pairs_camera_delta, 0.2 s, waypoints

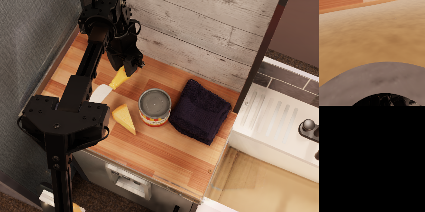R -68 -79 877, 8 58 81, 82 43 -38, 22. Camera 866, 0 -38 -93

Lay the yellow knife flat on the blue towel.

position x=+30 y=+4 z=-12 rotation rx=+0.0 ry=-2.1 rz=-5.1 grip=-22
